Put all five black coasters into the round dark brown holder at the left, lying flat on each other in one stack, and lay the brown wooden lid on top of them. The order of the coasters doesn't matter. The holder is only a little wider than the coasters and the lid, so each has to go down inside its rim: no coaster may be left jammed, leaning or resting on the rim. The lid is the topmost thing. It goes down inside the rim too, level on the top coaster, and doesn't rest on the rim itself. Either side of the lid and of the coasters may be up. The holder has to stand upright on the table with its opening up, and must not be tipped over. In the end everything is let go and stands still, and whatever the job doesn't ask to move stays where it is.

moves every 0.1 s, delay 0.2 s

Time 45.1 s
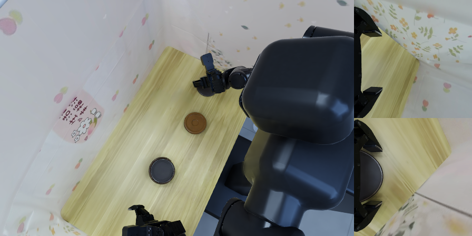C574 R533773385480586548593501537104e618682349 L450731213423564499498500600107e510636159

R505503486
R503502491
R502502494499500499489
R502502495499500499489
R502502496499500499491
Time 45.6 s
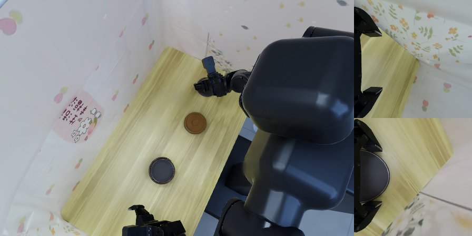C574 R534773382480585548593501536104e620682347 L450731213423564499498500600107e510636159

R501502496499500499491
R501502496499500499491
R501496496
R501489497
R501476500
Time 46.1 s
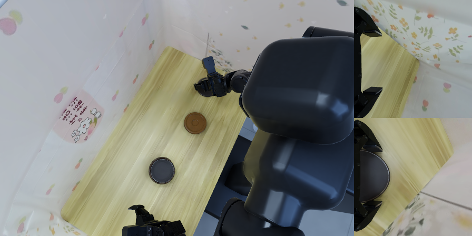C574 R534773381481586548593500536104e620682348 L450731213423564499498500600107e510636159

R500467503
R499478502
R499492502
hold
hold
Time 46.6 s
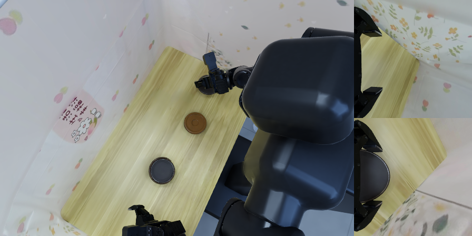C574 R535763380481586547593500536104e624680350 L450731213423564499498500600107e510636159

R500499502
hold
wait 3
R495499491501498501490
R490498481501496501490
R485497470501490501490
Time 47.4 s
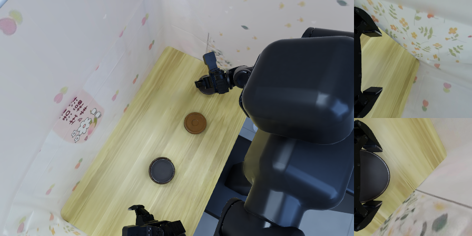C574 R534763380481586548593500537104e624680350 L450731213423564499498500600107e510636159

R482496467502486501490
R485497474502488501490
R485497475502488502490
R483496471503486502490
R486497474502488501490
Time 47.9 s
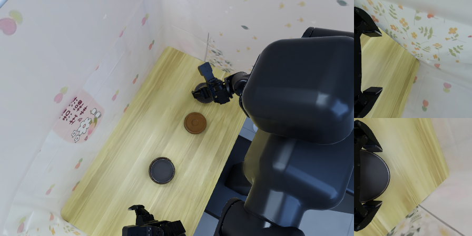C574 R528762367471584546585500553104e623681349 L450731213423564499498500600107e510636159

R485497474501488502490
R483496471502485502490
R486497473502487502490e497503496
R486496474502488502490e497503495
R485497469501487502490
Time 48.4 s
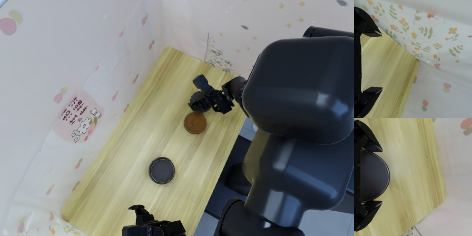C574 R520760354458581541570500571104e621681349 L450731213423564499498500600107e510636159

R486497472501488502490
R486496473501488502490
R484496469501486503490
R486496473501488503490
R487496472501488502490
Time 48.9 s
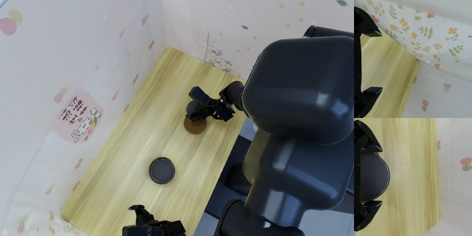C574 R514759340447578533553500585104e618682349 L450731213423564499498500600107e510636159

R485496468502486503490
R486496472501488503490
R488497472501488502490
R486497469501485503490
R488497472500488502490
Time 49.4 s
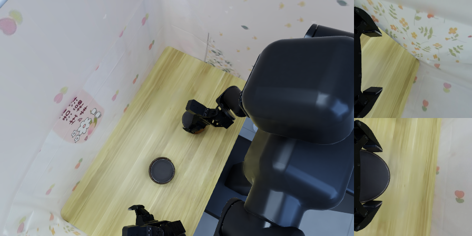C574 R507757325438575522533500595104e614684349 L450731213423564499498500600107e510636159

R488497474501488502490e491504496
R486496468501485503490e489504496
R489497473500489502490
R489497474500489503490
R487497469500486503490
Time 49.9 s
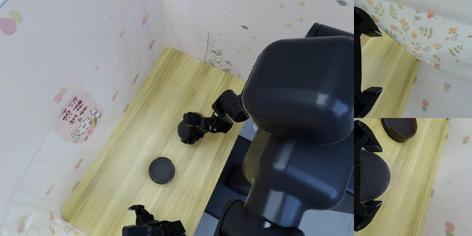C574 R501755310431572506509500600104e609685349 L450731213423564499498500600107e510636159

R490497473500488502490
R488496473501488503490
R488497468501485503490
R490497472500488503490
R489496474500488503490
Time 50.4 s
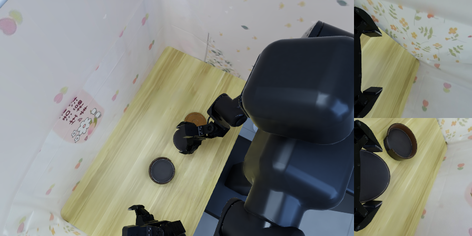C574 R496754296428569491486500599104e602686349 L450731213423564499498500600107e510636159

R489497470499486503490
R489496474499488503490
R491498480500494501490
R491498482
R492497482e493504485
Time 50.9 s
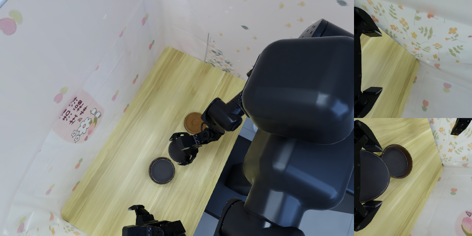C574 R492752282429566475466500594104e593687349 L450731213423564499498500600107e510636159

R494499486
R496500489
R497500492500499500490
R497500492
R497500492
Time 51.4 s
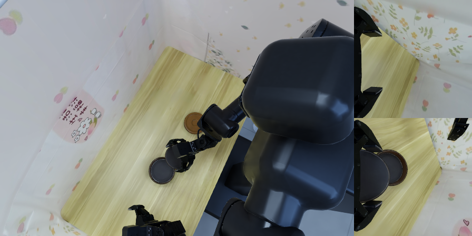C574 R488751275429566474465500594104e590688343 L450731213423564499498500600107e510636159

R497500492
R497500493
R498499496
R499500498e494499503
Re495499504
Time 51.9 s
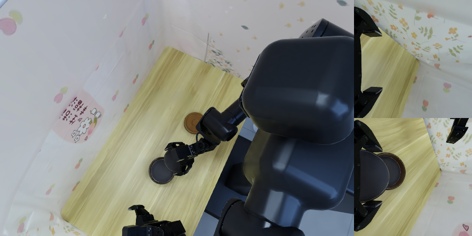C574 R487751272429566473465500594104e588689341 L450731213423564499498500600107e510636159

hold
hold
hold
R493499496
R486498491500499501490
R476496484
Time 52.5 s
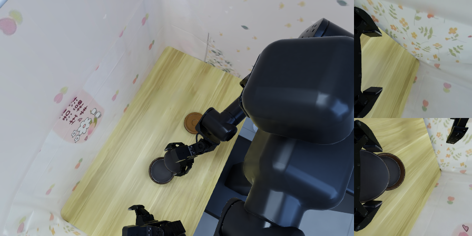C574 R487751272429566474465500594104e586688341 L450731213423564499498500600107e510636159

R470496482
R478496487
R480500490
R479505488500500501490
R478501487e476494490
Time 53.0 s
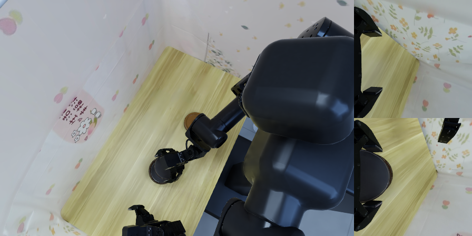C574 R476750265429565473464500593104e577688334 L450731213423564499498500600107e510636159

R489508494e483495497
R496512500
R502514500
R501510499
R501508498
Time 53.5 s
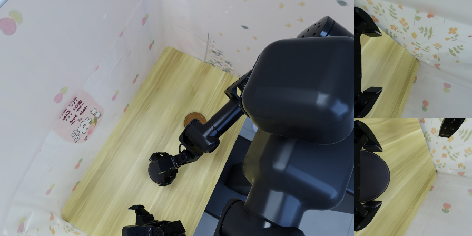C574 R470754262428564473464499593104e570687330 L450731213423564499498500600107e510636159

R503506499
R505506500e497499505
R505507501e497499506
R503506503
R502503501
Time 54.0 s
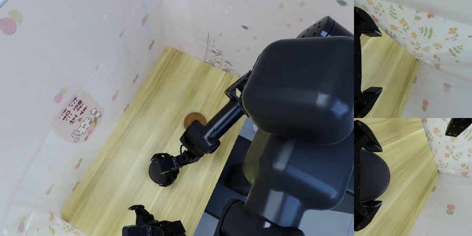C574 R471758261428564472464500593104e570687330 L450731213423564499498500600107e510636159

hold
hold
hold
R501500500500500500514
hold
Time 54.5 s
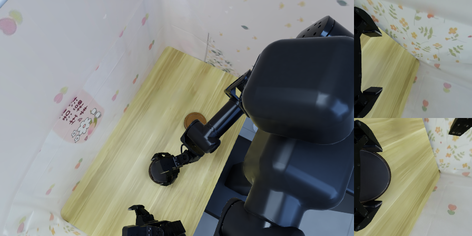C574 R472759262428564473464499593104e569687331 L450731213423564499498500600107e510636159

hold
hold
hold
hold
R501494507
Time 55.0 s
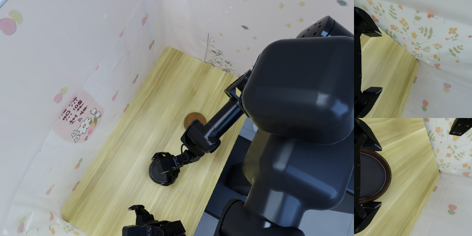C574 R472759262428564473464499593106e570687331 L450731213423564499498500600107e510636159

R503488516
R502485528500504500500 L503501507
R501484534500507501500 L507503514
R502486531500508501500 L508503517
R504489530500509500500 L511505523500503498500
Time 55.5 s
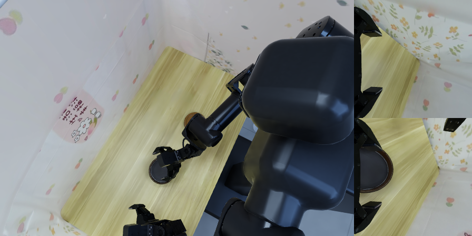C574 R473754270427564475467499594106e573687338 L451731215423564499499500600107e511637160

R504489530499509501500 L514506530500507497500
R504489533499509501500 L514506533501509497500
R503494520500506500500 L508504521501505498500
R502493520500506500500 L509503521500506498500
R504491526499508501500e510498513 L513506528500509497500
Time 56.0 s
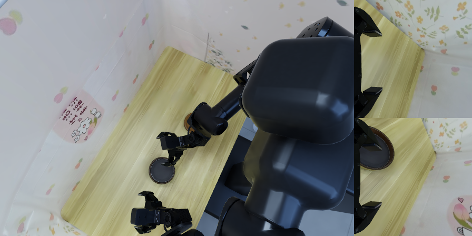C574 R475749285424563486482499598106e581687345 L457734227426567505507500600107e515645161

R504490534500510501500 L516507534500510497500
R502494520500505500500 L509503521500506498500
R502493519500505500500 L508503521501506498500
R504492527500508501500 L512506528500509497500e507514506
R504491533500510501500 L516507534500510497500
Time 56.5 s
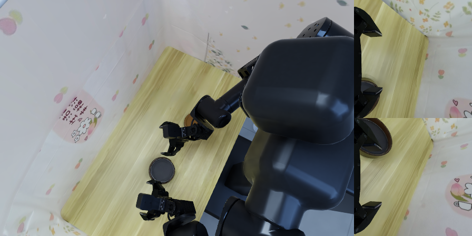C574 R477745297422563496494500600106e586686350 L463737239430570514521501598107e517650163

R503494520500506500500 L507502521500505499500
R502493520500506501500 L508502521500505498500
R504492527500508501500 L513505528499508497500
R505491534500510500500 L516506534500510497500
R502494520500506500500 L509503521501506499500
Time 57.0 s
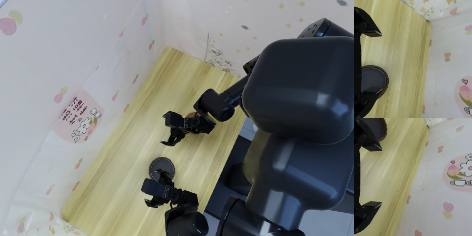C574 R479741310422562506508499600106e591685353 L470741251437574522534501594107e519656166

R502494520500506501500 L509504520500506498500
R504492527500508501500 L513507527498509497500
R505490534500510501500 L515507533499510497500
R502493520500506501500e510500499 L508503521500506499500
R503494520500506500500e510500498 L508504520499506499500
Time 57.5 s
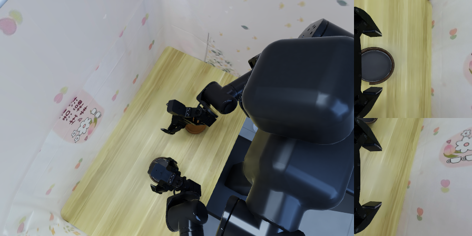C574 R481738323423561518522499598106e596684356 L477744265445578530548500588107e519663171

R505493526499508500500 L513507526498509498500
R505491534500510501500 L515508532499510497500
R503494522500506501500 L508504520499506498500e502513513
R503494520500506501500 L508504520499506499500e503513515
R504492527500508501500 L512507526498508498500
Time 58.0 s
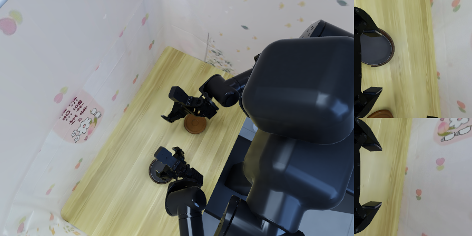C574 R483734336426561528535500594106e600683358 L484747277453581536560500580107e518670179

R505491533501509501500 L516508532498510497500
R503494521501506500500 L508504521499506499500
R503494520500506500500 L508504520499506499500
R504492527500508501500 L513508525498509498500
R505490535500510501500e508499499 L516508532498510498500
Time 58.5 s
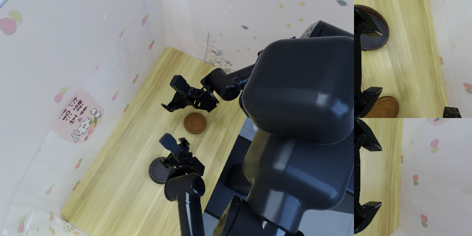C574 R485731348429560537546499589106e603682359 L490750289460583539570500572107e518677188

R503494521500506500500e505501497 L509505520498506499500
R503494520500506501500 L509505520498506499500
R505493526500508501500 L513508525497508498500
R506491534501510501500 L516508532498510498500
R503493521501506501500 L508505520499506499500
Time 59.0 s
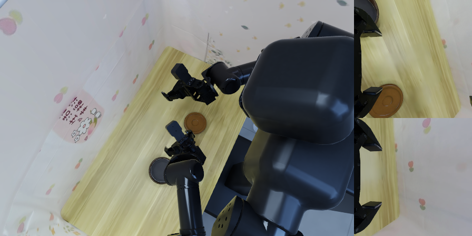C574 R487728360434560546557500582106e605681359 L497754301469586540579500561107e516682199

R503494521500506500500 L508505519498506499493e502507521
R506493528500509500500 L514508525497509499493e502508530
R506490535501510501500 L516508532498510498495
R503494521500506501500 L508506519498506499500
R504495522501506500500 L508506518498506500505
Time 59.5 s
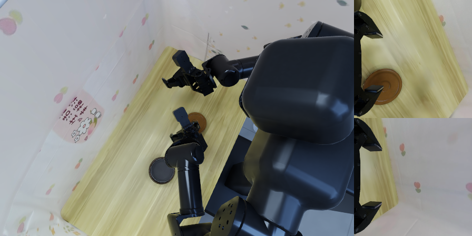C574 R490724374441559556569500573106e606681361 L505758314478588541587499549101e515686213

R506494528501509500500 L513509524497509499505
R505491532501509501500e499502497 L516509529497510499500
R502493522500506501500e499502496 L507506519498506500500
R503496517500504500500 L507506514498503500500
R504497516 L506508513498502500500
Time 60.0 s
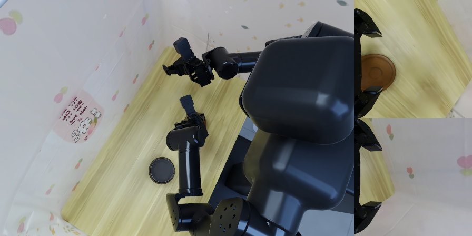C574 R492720387448558563577500563106e606680361 L511761326485590540593499536105e514687227

R503496517500502500500 L507506514499502500500
R502496515 L504506510500502500500
R501497511 L504504509
R501497510501501500500 L502504507499501501500
R500497509 L502503507e494496510
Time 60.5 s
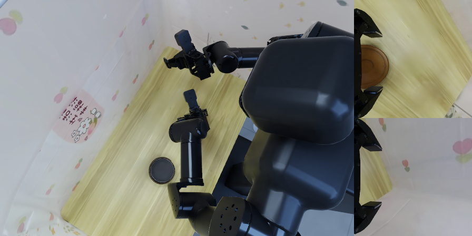C574 R493719393451558565580500561106e606680363 L515765332487591539594499533105e514686235

R501498508 L502503505e492496508
R501498508500501500500 L499503504499502501500
R501498508 L501503505
R500498506 L501501505
R500498504
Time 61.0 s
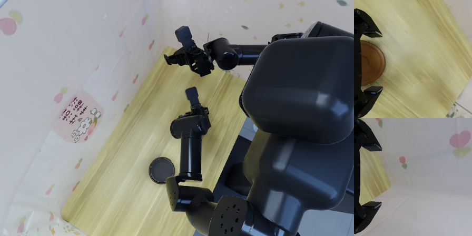C574 R494718397451558565580500560106e607679364 L516766335488591538595500531105e513685239

hold
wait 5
L500508499
L501515498
L502514496
L502510498
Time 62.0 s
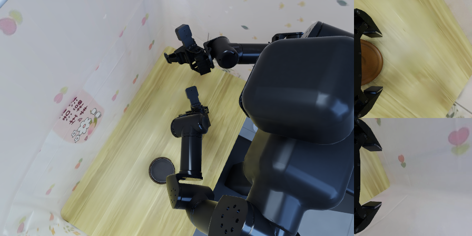C574 R494718398452558566580500559106e607678364 L516768336488591539595500531105e513685240

L503507496
L504505492
L505503487
L506501486e494500485
L505500490e494499489
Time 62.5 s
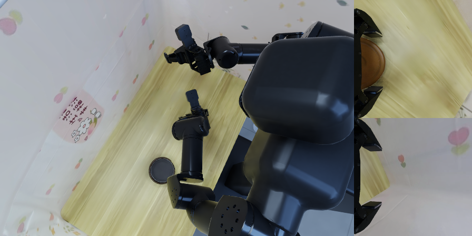C574 R494718398452558566580500559106e607678364 L517772334487591538595500531105e513685239

L502500494
L501499499501500500490
L501500499501500500490
L501500499500500500492
L502500498500500500492
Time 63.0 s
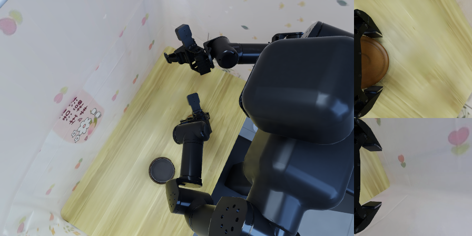C574 R494718398452558566580500559106e607678364 L518772331487591539595500531104e512686236

L502500498500500500492
L501494499
L501487499
L500475501
L500467501
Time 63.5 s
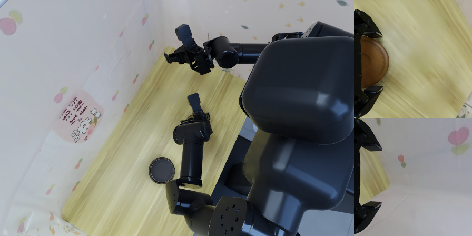C574 R494718398452558566580500559106e607678364 L518771330487591539595500531104e512686235

L499478502
L499492502
hold
hold
hold
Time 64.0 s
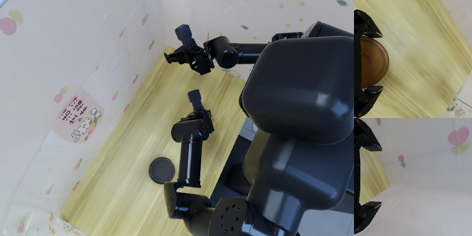C574 R494718398452558566580500559106e607678364 L518762330487591539595500531104e510685232

L495498490501498500490
L489497481502497500490
L485496473502494501490
L484494471504492501490
L485494469504492501490
L484494468503492502490
L484493469504491502490
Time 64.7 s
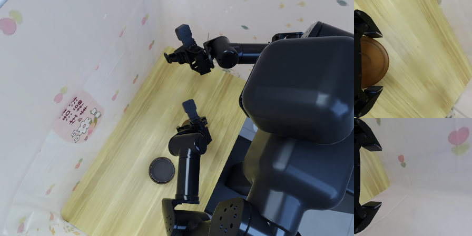C574 R494718398452558566580500559106e607678364 L512760319482589542592500540104e509685219

L484494469504491502490
L485495468503492502490
L484494469504492502490
L484494469504492502490e510489466
L485495468503492502490e512489468
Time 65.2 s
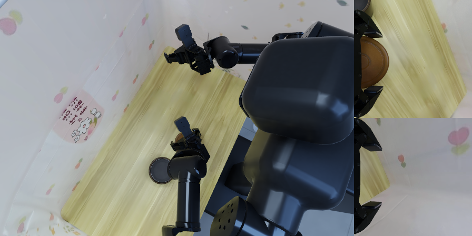C574 R494718398452558566580500559106e607678364 L503757303472585544585500553104e511680200

L486495468503491502490
L485495468503492502490
L486495468503492502490
L485494468503492502490
L487495470503493502490
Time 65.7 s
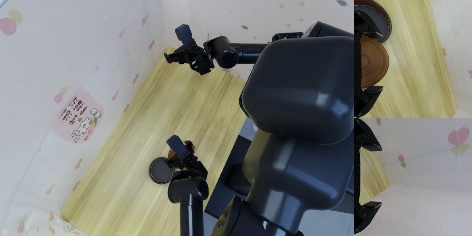C574 R494718398452558566580500559106e607678364 L494754286462581544575500566104e514673185

L492497481502495502490
L495499485
L493497485500498500490
L492497485
L494497489
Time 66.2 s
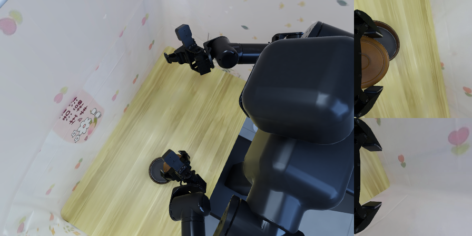C574 R494718398452558566580500559106e607678364 L489752275455579543569500572104e515667176

L496498491501499501490e504495493
L496499493e505496495
L499500494
L497499494
L497498494
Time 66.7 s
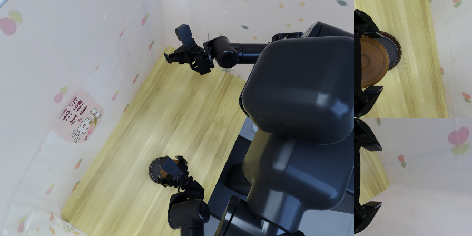C574 R494718398452558566580500559106e607678364 L486751269454578542568500574104e515663172

L497498494501499500490
L498499497
hold
hold
hold
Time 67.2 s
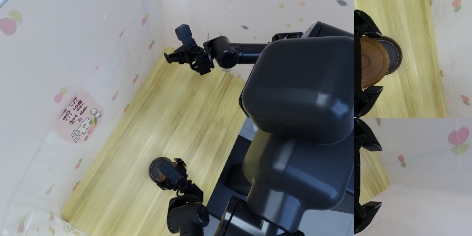C574 R494718398452558566580500559106e607678364 L485750267453578542567500574104e515661171

hold
L491499504
L482498508
L470499514
L468502515
L471502514
L483500508
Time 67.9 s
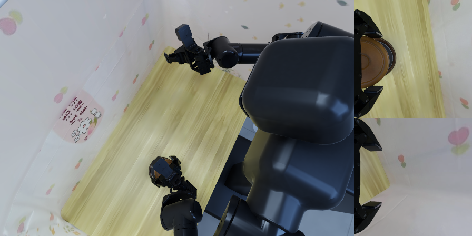C574 R494718398452558566580500559106e607678364 L478751270454578542567499574104e513663173

L493507503
L499513500
L501514499
L500508500
L502507499497500498490
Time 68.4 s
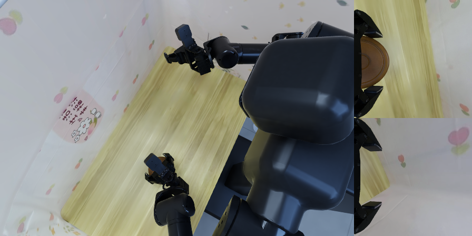C574 R494718398452558566580500559106e607678364 L473755273453577543567500574104e512666177

L502506498496500497490
L501505498497500497490
L500504499
L500505499497500498490
L501506499496500496490
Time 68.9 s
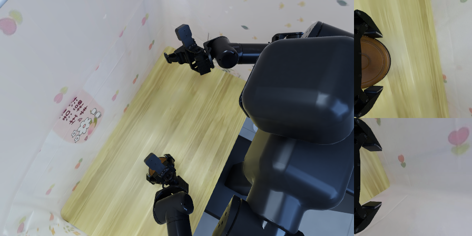C574 R494718398452558566580500559106e607678364 L474758272457581539567500574104e512668179

L501506499496500496490
L499504499
hold
hold
hold
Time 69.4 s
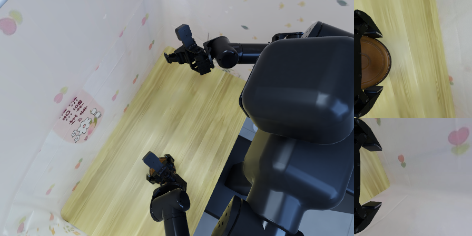C574 R494718398452558566580500559106e607678364 L474760271461585535567500574104e511668180

hold
L501500499
L503500498
L503500498
L502500499
L502500499500500500514
L502500499500500500505
hold
